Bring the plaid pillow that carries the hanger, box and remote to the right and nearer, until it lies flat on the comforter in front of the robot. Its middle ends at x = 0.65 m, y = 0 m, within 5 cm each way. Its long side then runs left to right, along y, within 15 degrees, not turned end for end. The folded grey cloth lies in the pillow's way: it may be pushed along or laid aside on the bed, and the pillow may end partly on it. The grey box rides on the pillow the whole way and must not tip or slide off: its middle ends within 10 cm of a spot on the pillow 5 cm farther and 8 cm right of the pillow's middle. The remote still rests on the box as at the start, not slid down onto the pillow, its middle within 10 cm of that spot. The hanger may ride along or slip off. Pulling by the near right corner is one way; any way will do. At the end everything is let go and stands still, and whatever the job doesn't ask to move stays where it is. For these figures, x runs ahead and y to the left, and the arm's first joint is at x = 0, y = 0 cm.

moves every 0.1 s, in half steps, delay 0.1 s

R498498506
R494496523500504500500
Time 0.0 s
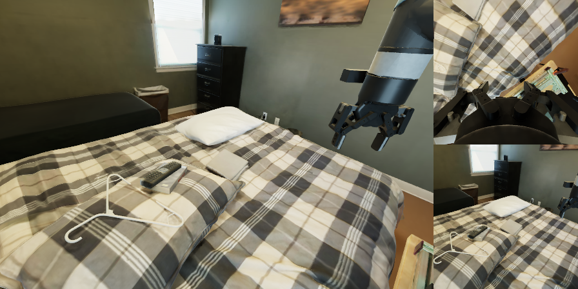C531 R581555335501600499600499497085

R484492550502506501500
R472490583502512501500
R460490621503516502500
R448494657504520505500
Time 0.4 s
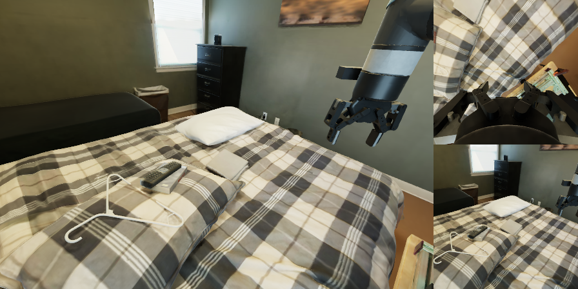C531 R580554340501600500600499494085

R435502692504524505500
R425516724505528506500
R416534753504532508500
R433534699505526506500
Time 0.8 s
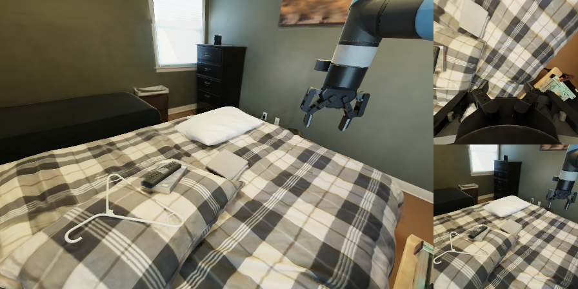C531 R573553362499600502599501485085

R427554714504526508500
R423578730504528508500
R437568684503522507500
R429596708503526507500
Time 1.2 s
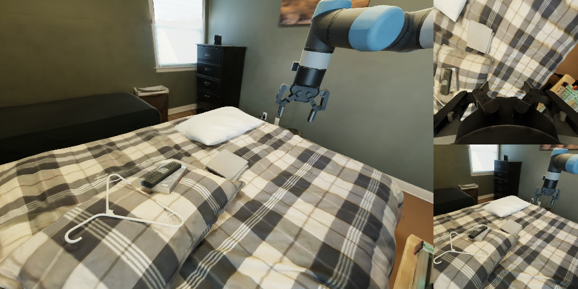C531 R564559389496600504596505474085

R423626723504530508500
R437608679503524507500
R429638698503528507500
R426668705503530510500
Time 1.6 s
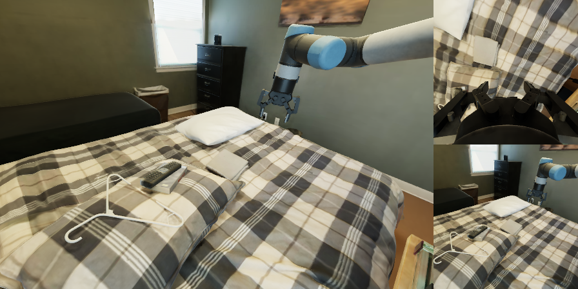C531 R556571414494600506593508463085

R440642662503524507500
R438672672503526507500
R437698669501528508500
R450662631503522507500
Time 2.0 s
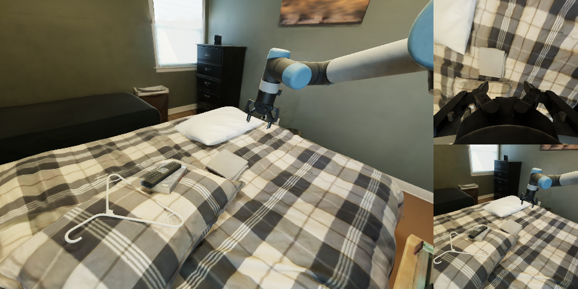C531 R548589436492599508588511453085

R449688633501524508500
R449704626501524508500
R448724623501526508500
R461680592500520507500
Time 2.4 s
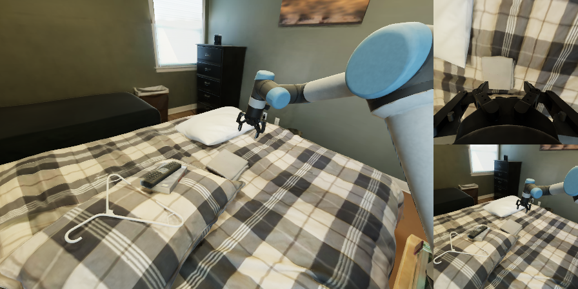C531 R542611453489599510582515445085

R464682580500520507500
R469672567500518507500
R472666556501518506500
R476648547501516506500
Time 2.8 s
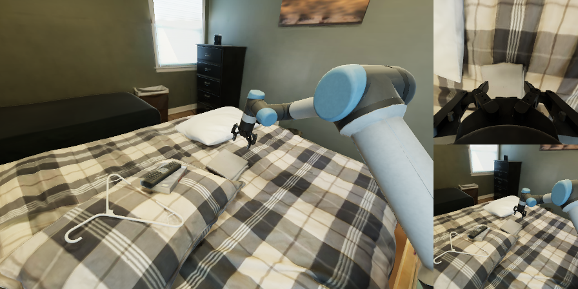C531 R538633464487598512576517438085

R482616532500512503500
R489578519500508503500
R491548509
R496528502
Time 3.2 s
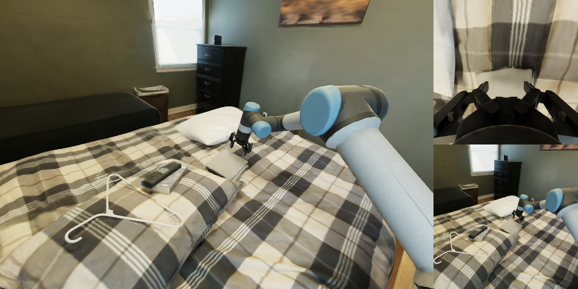C531 R535647469486598513572519434085

R496516499
R497510498
R497508498
R498504499
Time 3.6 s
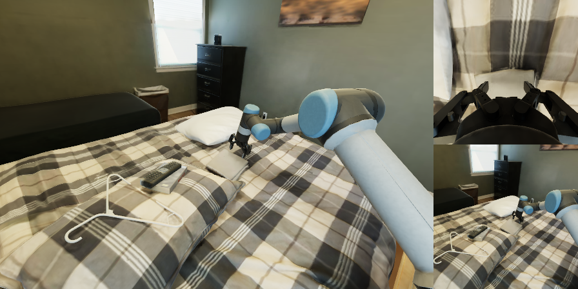C531 R535650469486598513572519433085

hold
hold
hold
hold
R500508497498496499460
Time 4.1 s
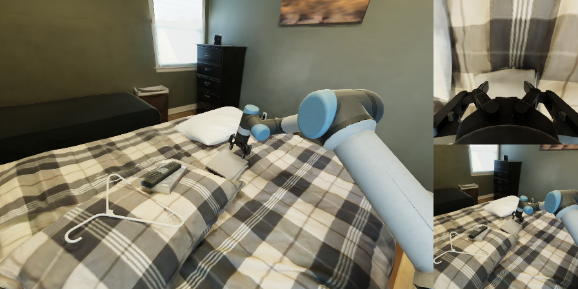C531 R535650469486598513572519433085

R498520496498494499460
R498532496498494499460
R498542496
R498540499500498500460
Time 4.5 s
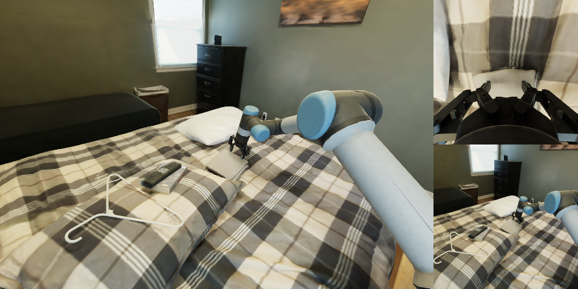C531 R535652469486598513573519434068

R498530499500498500460
R500520500500500500460
R500512500500500500460
R500508500500500500461
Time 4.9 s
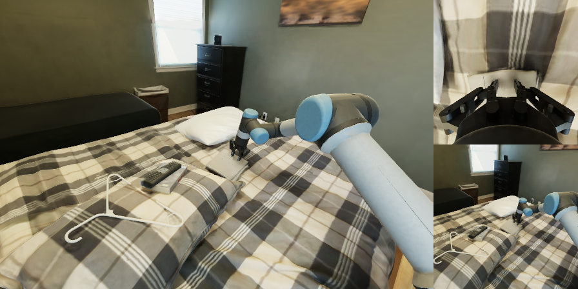C531 R535655469486598512573519435033

R500506500500500500473
R501504498500500500482
R501504498500500500482
R501504498500500500482
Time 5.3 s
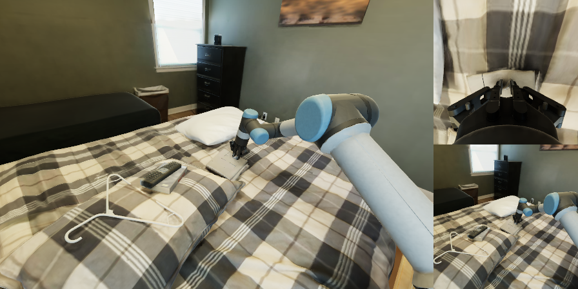C531 R535655469486598513573519435018

R501504498
R501504498
R501504498
R500504497
R501460498
R501416498
R501418498
R501432498
R501456498
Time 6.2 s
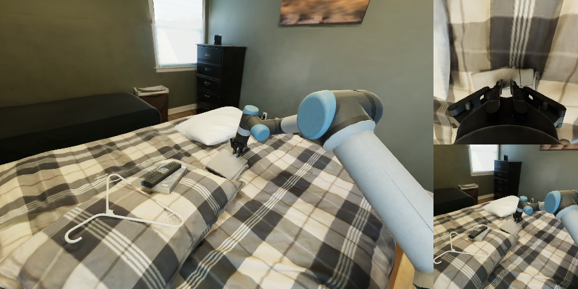C531 R535649469486598512573519435018

R500476500
R500500500
R500500500
hold
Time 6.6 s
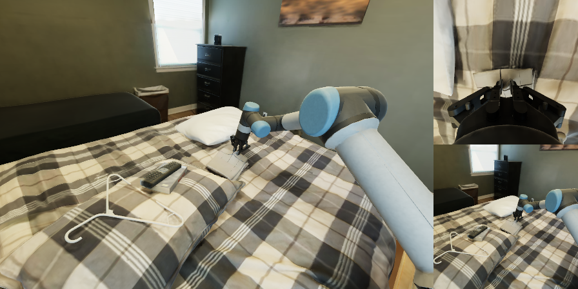C531 R535646469486598512573519435018

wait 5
R538502532503508502490
R641502609511530508490
R784504695521558515490
R767504680519554514490
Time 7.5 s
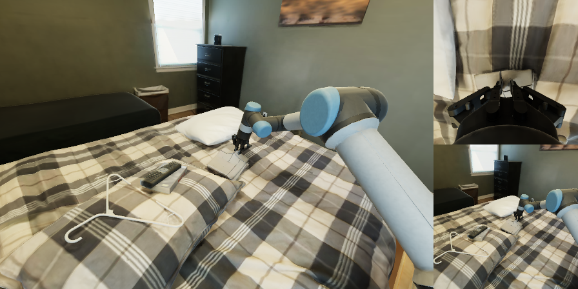C531 R540646473485598515570521432018

R718504639515544511490
R793504654519554514490
R728504615515542511490
R683504588511534508490
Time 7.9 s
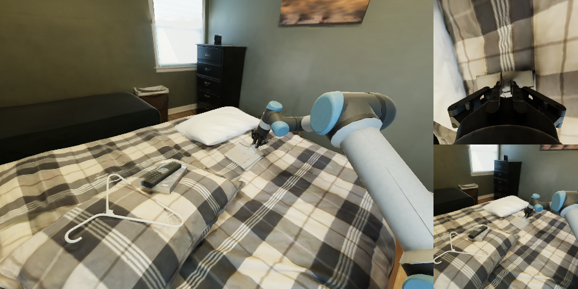C531 R571647493484595526553530421018

R742504598517542510490
R689504572513532507490
R703504570514534508490
R650504549509524504490
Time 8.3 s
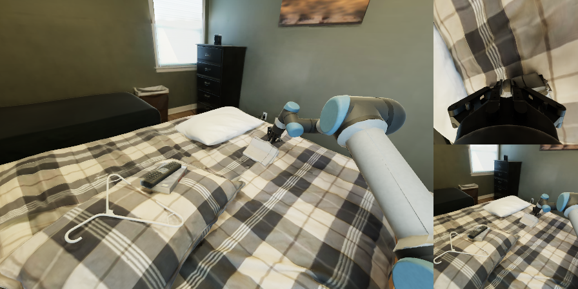C531 R596647505485593534539537415017

R603504532506516505490
R562504517503510502490
R533504509502506501490
R519504504
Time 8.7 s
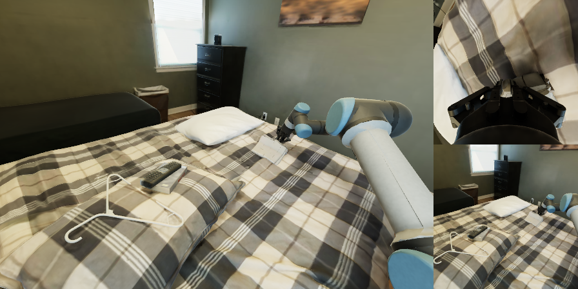C531 R610647509486591538531540414017

R512504504
R509504501
R506502502
hold
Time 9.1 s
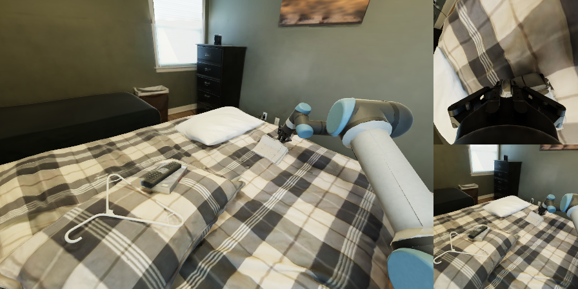C531 R611647510487591538530541414017

hold
hold
hold
hold
R497498498500500500540
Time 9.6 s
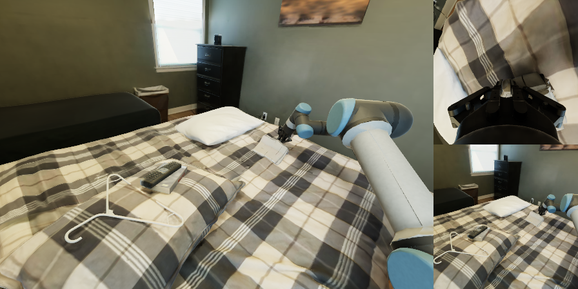C531 R612647510487591539530541414017

R497498498500500500540
R497488498500500500540
R498480499500500500540
R497436500500500500540
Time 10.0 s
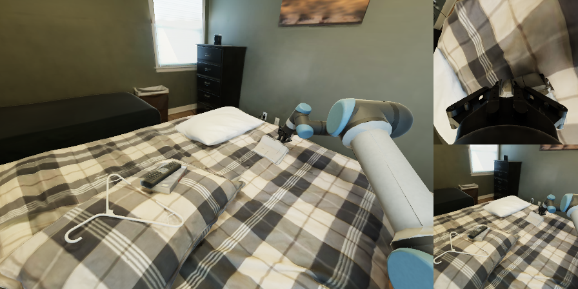C531 R612647510487591538530541414029

R497398500500500500535
R497356500500500500520
R497328500500500500514
R497358500500498500512
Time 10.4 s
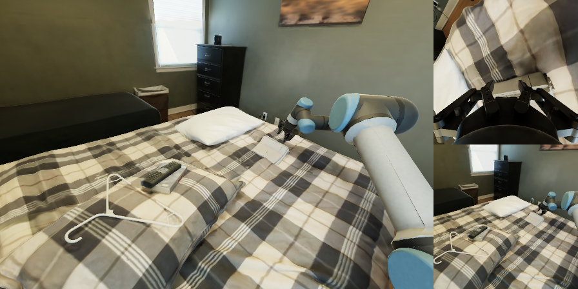C531 R612638510487592538530540413064

R497396500
R496434502
R496460502
R496474502
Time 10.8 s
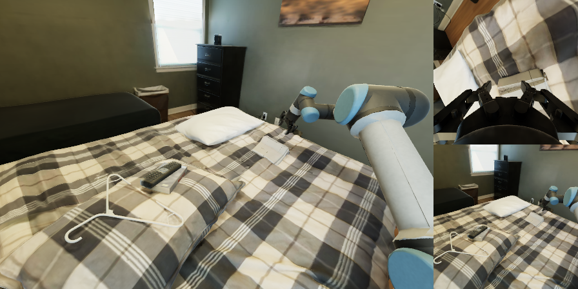C531 R612625510487592537530540413072

R496484502
R496492502
hold
hold
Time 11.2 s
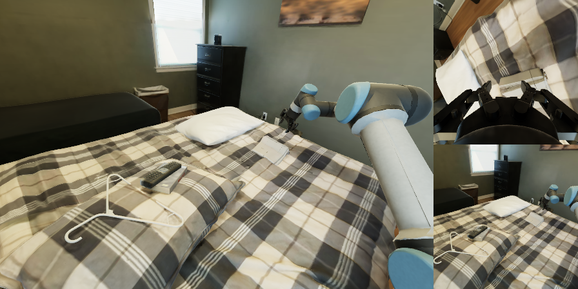C531 R612622510487592538530540414072

R499504502
R500504500
R500506500
R500506500
R501506498
R501506498
R501506498
R501506498
R501506498
R501504498
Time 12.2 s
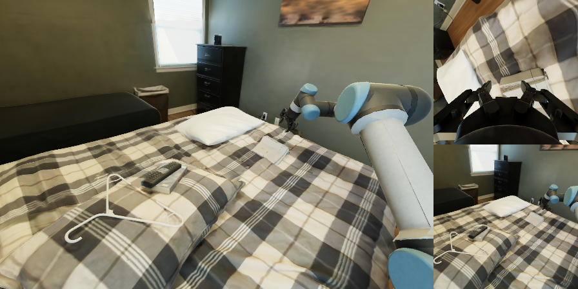C531 R612622510487591538530541414072

hold
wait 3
R498502496
R493508490499494502500
R481518479496486502500
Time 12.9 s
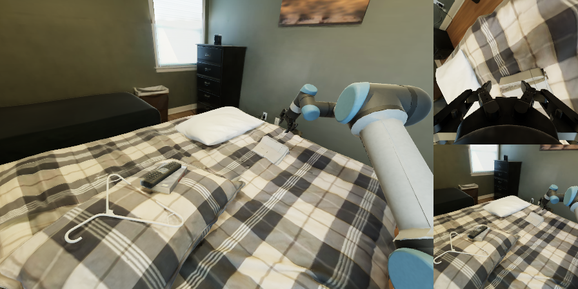C531 R611622510487592538531540414072

R469526465493474503500
R453534449490464503500
R440542432488452506500
R426550415487442508500
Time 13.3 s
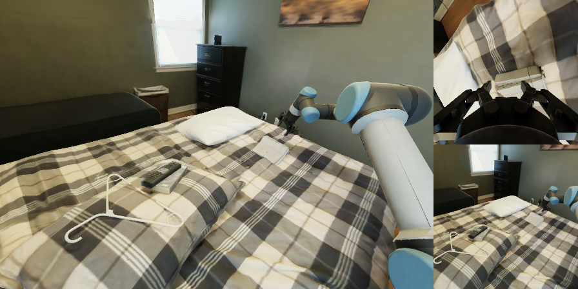C531 R609627506483593533538538415072

R413556398486434512500
R404558384487426515500
R395558368488422521500
R390556355491418526500
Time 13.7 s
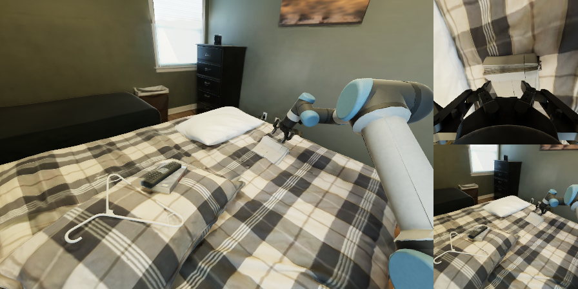C531 R599635494471593521557535426072

R385552341492416531500
R382544331496414536500
R383538324498416540500
R383528320502418546500
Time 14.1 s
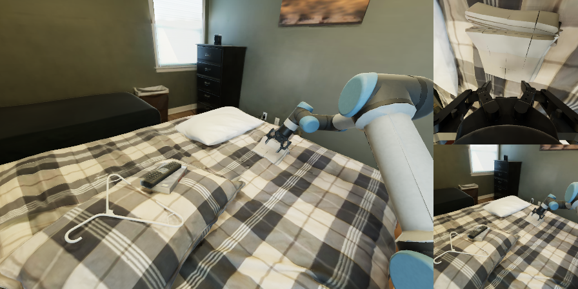C531 R586643475456590504575540448072

R386520319507422549500
R389510319509426553500
R394502322512432555500
R400494327515440555500
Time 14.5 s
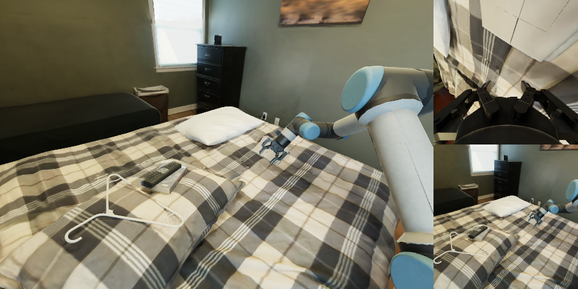C531 R572647453440579487579555474072

R406486336516446556500
R415480345519454556500
R422476358519460553500
R430474371519468548500
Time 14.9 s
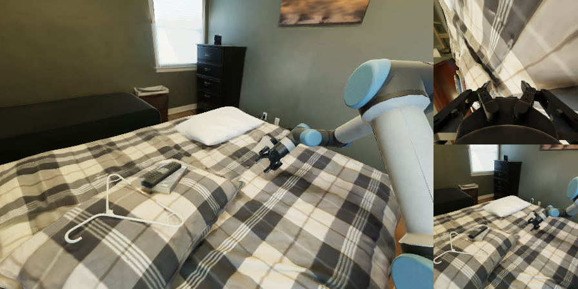C531 R561647433428565476568574496072

R440474385520474544500
R448474401518478540500
R457476420515484533500
R467478437513488527500
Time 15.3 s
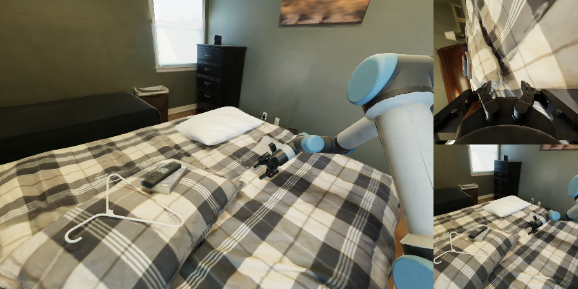C531 R554645418420552471552585509072

R476482455510492520500
R484486474506496512500
R491488486505498506500
R494490495
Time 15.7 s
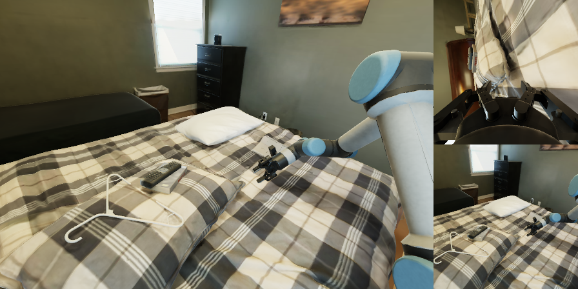C531 R551643411417546469544589514072

R496490499
R496492502
R498492503
R498494503
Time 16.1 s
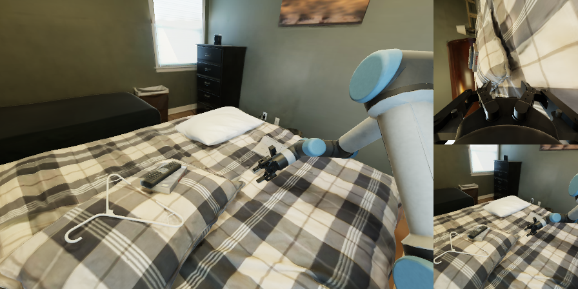C531 R550643411416546470543589515072

hold
hold
hold
hold
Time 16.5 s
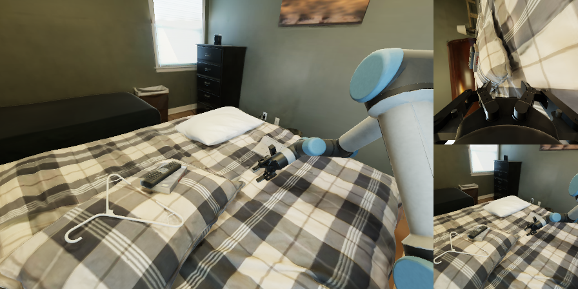C531 R550642411416546470543589516072

hold
R491508499
R481514496
R471518492
R464524489
R459526488
R458528487
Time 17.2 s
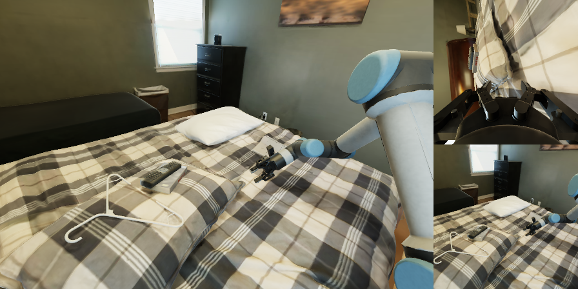C531 R547643411416546470543589516072

R459528485
R461526486
R463526486
R465524487
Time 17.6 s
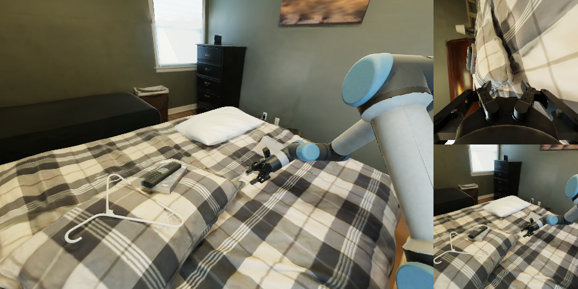C531 R542646410416546470543589516072

R468524487
R472522487
R474522489
R475520490
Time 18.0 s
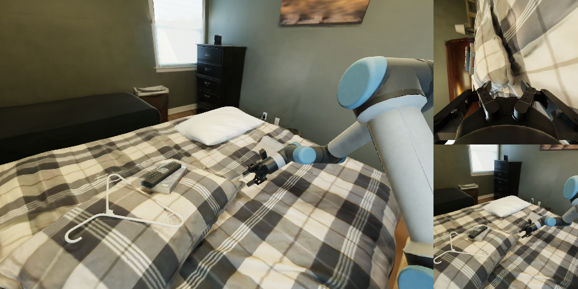C531 R538648409416546470543589516072

R478520489497498500500
R480518490
R481516492
R483514493
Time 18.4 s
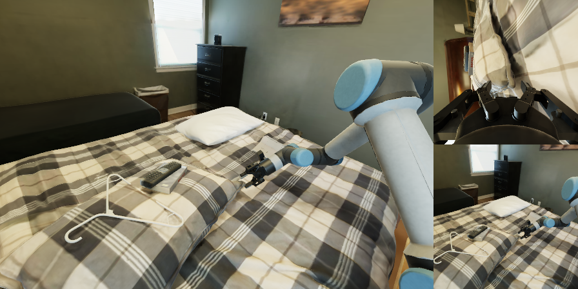C531 R535649408416546470543589516072

R485514494
R486512495
R489512495
R491512496
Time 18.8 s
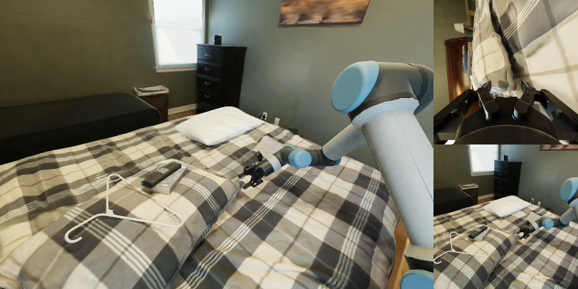C531 R533650407417546469543589516072

R491510496
R491510496
R492510497
R492510497
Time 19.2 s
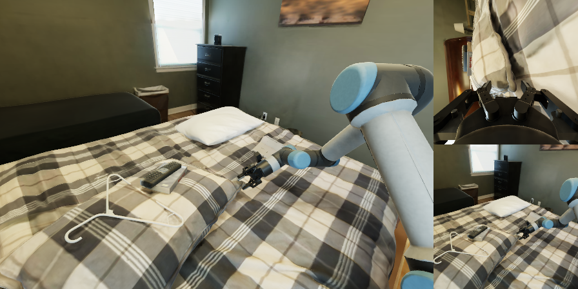C531 R532651407417546469543589516072

R492510497
R492510497
R492510497
R494510495
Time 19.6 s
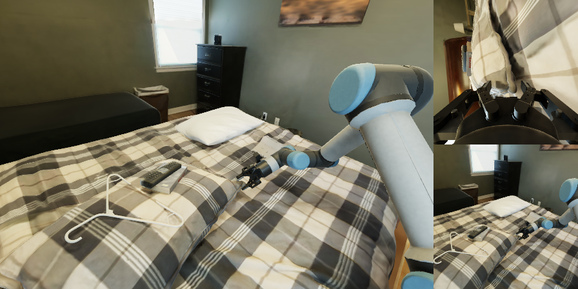C531 R531652407417546469543589516072

R494510495
R494508495499500502460
R494508495499500502460
R495508496499500502460
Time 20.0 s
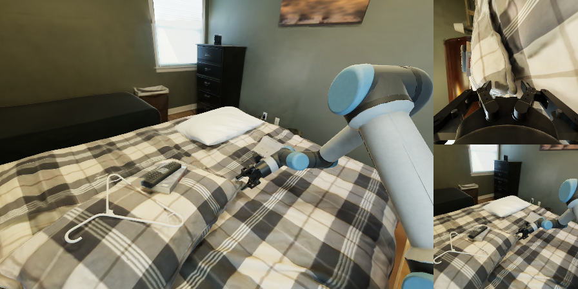C531 R530652406416545469543589516072

R497508498
R497508498500500500460
R500506497500500500460
R500506497500500500461
